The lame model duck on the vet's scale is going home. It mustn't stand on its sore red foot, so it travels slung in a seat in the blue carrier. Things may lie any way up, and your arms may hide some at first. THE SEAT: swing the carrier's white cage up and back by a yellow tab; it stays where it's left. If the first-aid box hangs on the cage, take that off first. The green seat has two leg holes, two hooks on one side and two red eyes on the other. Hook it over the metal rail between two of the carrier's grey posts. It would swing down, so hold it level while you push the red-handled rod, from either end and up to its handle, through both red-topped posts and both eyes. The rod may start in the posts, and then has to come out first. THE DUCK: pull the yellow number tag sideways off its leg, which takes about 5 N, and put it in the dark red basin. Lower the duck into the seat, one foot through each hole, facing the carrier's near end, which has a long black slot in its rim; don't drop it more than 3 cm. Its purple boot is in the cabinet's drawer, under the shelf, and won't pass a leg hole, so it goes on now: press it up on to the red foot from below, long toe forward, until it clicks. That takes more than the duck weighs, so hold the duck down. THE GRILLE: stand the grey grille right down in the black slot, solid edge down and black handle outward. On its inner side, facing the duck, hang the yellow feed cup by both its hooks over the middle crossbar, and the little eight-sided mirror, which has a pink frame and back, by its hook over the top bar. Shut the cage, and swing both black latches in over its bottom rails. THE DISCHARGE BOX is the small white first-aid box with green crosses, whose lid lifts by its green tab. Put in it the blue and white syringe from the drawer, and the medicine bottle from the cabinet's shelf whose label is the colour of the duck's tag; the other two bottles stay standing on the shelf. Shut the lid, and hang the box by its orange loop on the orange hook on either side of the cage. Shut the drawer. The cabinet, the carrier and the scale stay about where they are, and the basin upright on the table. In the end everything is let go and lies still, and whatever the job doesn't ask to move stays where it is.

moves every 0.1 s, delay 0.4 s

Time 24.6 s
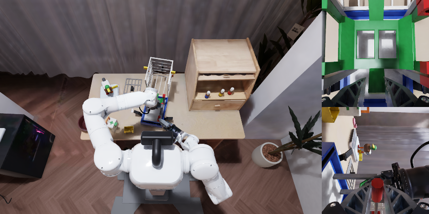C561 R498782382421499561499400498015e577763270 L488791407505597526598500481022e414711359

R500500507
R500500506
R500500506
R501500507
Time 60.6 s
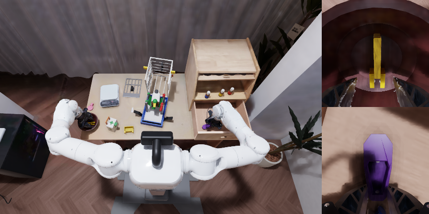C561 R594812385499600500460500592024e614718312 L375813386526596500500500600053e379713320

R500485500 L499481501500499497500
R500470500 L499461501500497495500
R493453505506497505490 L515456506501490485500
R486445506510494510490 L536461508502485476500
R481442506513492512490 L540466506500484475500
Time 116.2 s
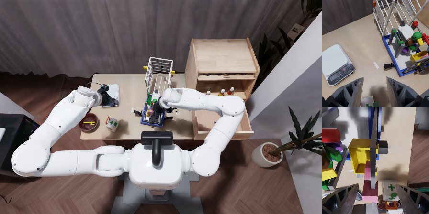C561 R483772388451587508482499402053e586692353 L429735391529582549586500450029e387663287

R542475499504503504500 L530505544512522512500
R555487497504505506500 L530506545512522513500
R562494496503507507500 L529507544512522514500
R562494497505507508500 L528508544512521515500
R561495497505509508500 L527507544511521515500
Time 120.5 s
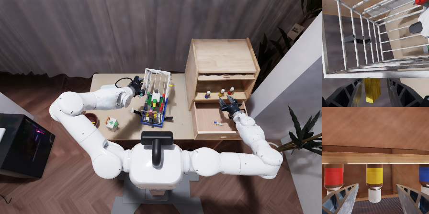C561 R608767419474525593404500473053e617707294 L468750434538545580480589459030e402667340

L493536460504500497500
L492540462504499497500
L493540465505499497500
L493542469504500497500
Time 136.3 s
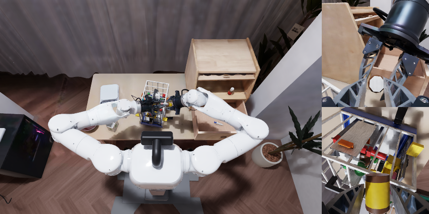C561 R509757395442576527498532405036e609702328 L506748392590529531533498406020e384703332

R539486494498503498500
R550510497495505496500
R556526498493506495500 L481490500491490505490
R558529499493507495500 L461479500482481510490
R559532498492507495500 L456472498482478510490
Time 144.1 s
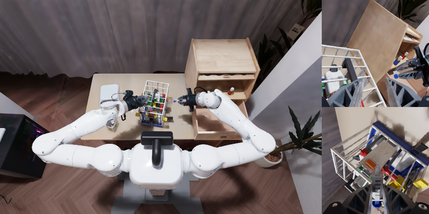C561 R525755403434565538514560421013e614708316 L482739398576532556564447444028e375704308

R465490505506496506490
R488498500
R501500502
hold
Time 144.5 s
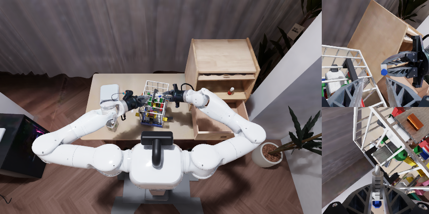C561 R503747407422549539513574435013e609712326 L482739398576533557564447444028e375704308

hold
L501500501500500500512
L502501501500500500512
L508504505500500501507
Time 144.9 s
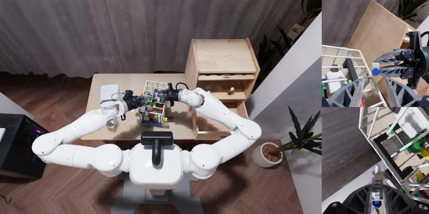C561 R494744408418543539512578439013e606714331 L481739398576533557564447444028e375704308

L513506510
L515507511
L514508511
L511507509
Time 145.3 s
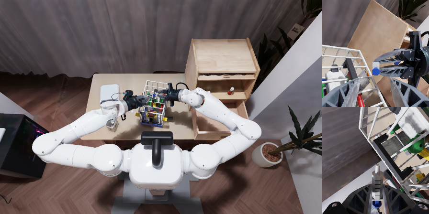C561 R494744408418543539512578439013e606714331 L482739399575533557565448445039e375704309

L509505506
L504503503
L501501501
hold
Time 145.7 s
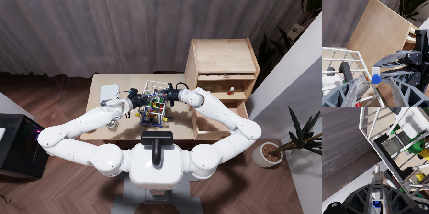C561 R494744408418542539512578439013e606714331 L488741403575533557565448444039e378705317

hold
L501501500500500500461
L501501500500500500461
L501500499500500500476
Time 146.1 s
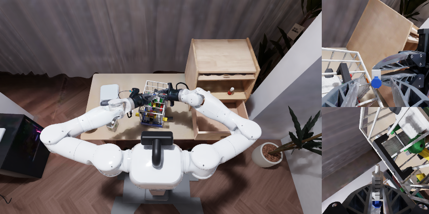C561 R494744408418542539512578439013e606714331 L489742404575533557565448445039e378706320

L500500499500500500488
L500500500500500500488
L501500500500500500488
L500500499
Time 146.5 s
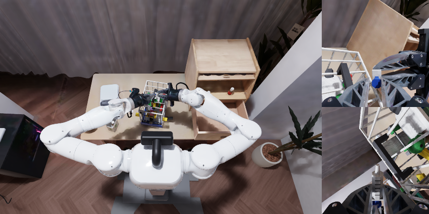C561 R494744408418542539512578439013e606714331 L489742404575533557565448445013e379706320

hold
hold
hold
R500500500500500500514
R500500500500500500509
R500500500500500500506
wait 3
R517495491499501501500
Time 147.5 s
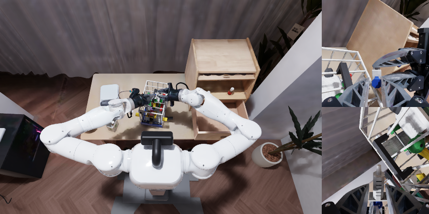C561 R494744408418542539512578439022e607714330 L489742404575533557565448445013e378706320

R534490481499502501500
R542506471495507503500 L477500488506503510490
R541522462490512506500 L453501476512505520490
R540532456488513507500 L444501472513506522490
R540532456488514508500 L447502469513508523490
R539533455488515509500 L449502470512510525490
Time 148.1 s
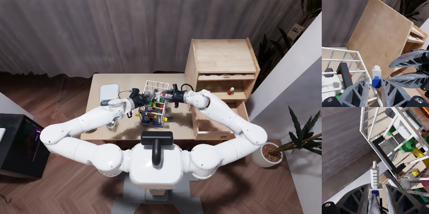C561 R501742405418542540510578438022e610712324 L489742404575533557565448445013e378706320

R538532454488516509500 L452504470510511526490
R538532454487517510500 L455506473508513526490
R537531454488518511500 L459509475506514526490e508487469
R537532454488520512500 L461512478503515526490e506485481
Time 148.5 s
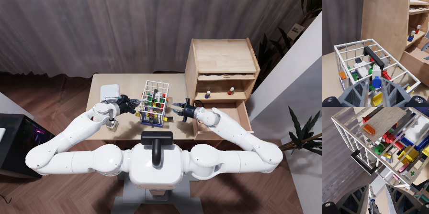C561 R519753387423538551485567428022e617704297 L465744391567548557569488429013e374703292

R537533454488521513500e493473491 L464516479501516526490
R538534456489523514500e497484503 L466518484499517524490
R540537457489524514500 L468521487496517524490
R540535465490525515500 L471524493493518524490
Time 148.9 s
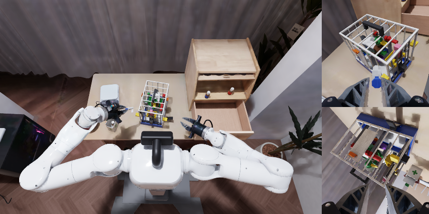C561 R535764369432534565455551427022e615692280 L446748380555567550550522416013e377700276

R538533472492526515500 L474527496491519523490
R539531483495527515500 L474530502489518521490
R538531490497526515500 L474532506486517520490
R541531503499527513500 L473536512484516520490
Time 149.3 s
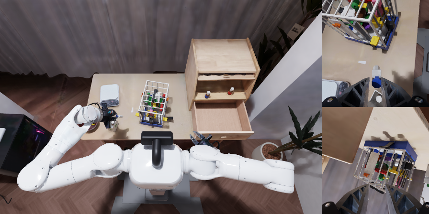C561 R552776353451530582423530444022e614689279 L431757373537586535516532406013e377697278

R542530512499526512500 L473538516483515520490
R521517509500514507500 L485523510490508511490
R501505503 L498507503497501502490
R498501500
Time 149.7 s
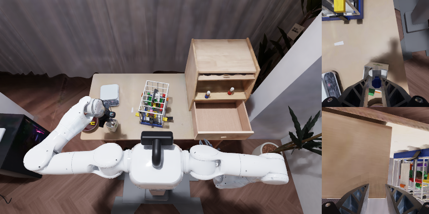C561 R568786348479526594404510476022e617699287 L420768373515598515484517403013e374701294

hold
hold
hold
R499501500500499500478 L499506500
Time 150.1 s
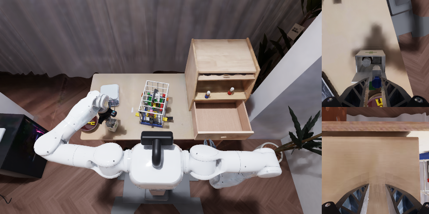C561 R579794351499525597400500499022e617709295 L413778377498600500470499404013e376707310

R499501502500500500478 L497512499500501499490
R499500509500500501492 L498520498
R498499515 L498524498
R499497522 L500526498
R499498526 L500527498
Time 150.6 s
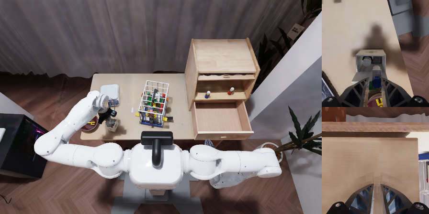C561 R579794351498525597400500498009e617709295 L413778378498600500471500404013e376707310

R498497535 L500527498
R497496544 L500526498
R497495548 L500520499
R497495548 L500515498
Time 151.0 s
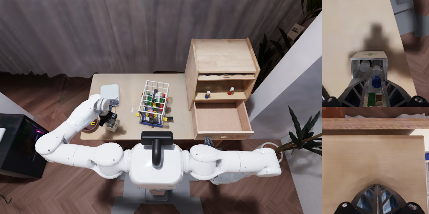C561 R579795357498527596400499498000e617709295 L413788378499600500470500405013e376709310

R497495548 L500507499
R497495548 L500503499
R497495548
R497495548
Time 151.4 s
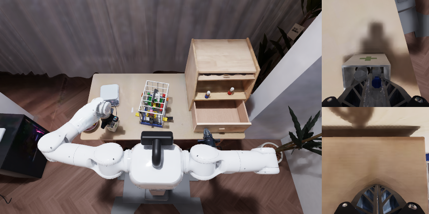C561 R579795373499527596400499499000e617710298 L413797377499600500470500405013e376710311

R497496548
R497496547e495512513
R497496541e496511510
R499497534
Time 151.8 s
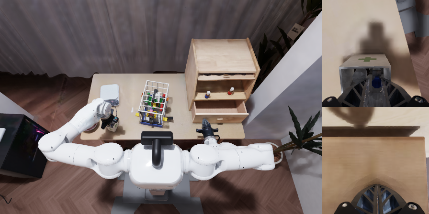C561 R578795392499527596400499499000e616713304 L412799377499600500470500405013e376711312

R499498525
R499497520
R499497515
R499497512
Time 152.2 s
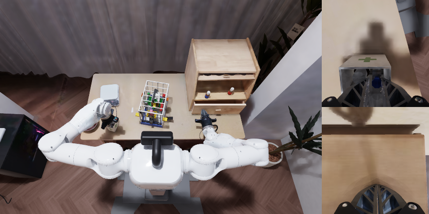C561 R578795409498526597400499498000e614717310 L412799377499600500470500405013e376711312

R499497507
R499497503
R500498502
R500498502
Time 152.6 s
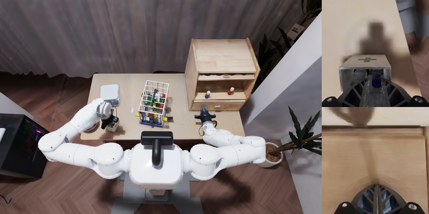C561 R578795415498526597400499498000e613719313 L412799377499600500470500405013e376711312

R500498502
R500498502
R500498501
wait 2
R499499503
R499499504
R499499506
R500500500
R500500500
hold
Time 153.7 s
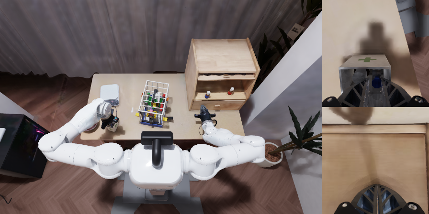C561 R578794417498526597400499498000e613719314 L412799377499600500470500405013e376711312

hold
L500500500500500500514
L500500500500500500509
L500500500500500500506
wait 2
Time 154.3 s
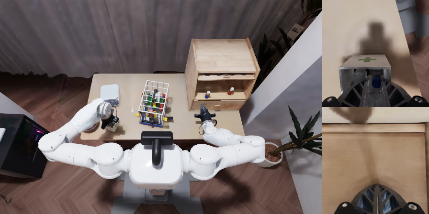C561 R577794417498525597400499498000e613719314 L412799377499600500470500405014e376711312

hold
R496502482499498500500 L500482500
R493503465498496499500 L501465500
R473512462491487496500 L501460488506503504500
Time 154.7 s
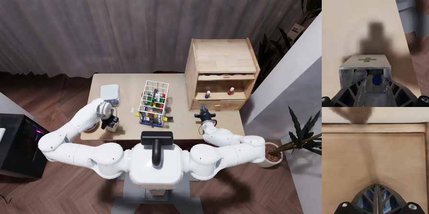C561 R577794417498525597400499498000e613719313 L412799377499600500470500405022e376710311

R452515469486479494500 L502465472511506508500
R443511475487475495500 L495466479513504508500
R443511476488474495500 L487463496514502507500
R445512476490474495500 L484480526511498504500
R443511476491473496500 L488500548507495500500
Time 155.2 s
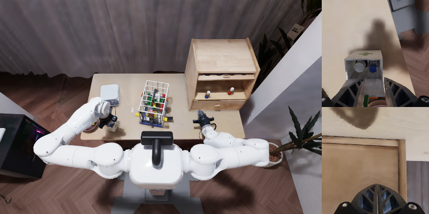C561 R568796406485533593401503483000e615716309 L412787373495600505468503405022e375707306

R442512476491472497500 L493504533503496499500
R442511477491472498500 L496500509
R467507488495484498500e495511510
R491502498500496499500e499508499
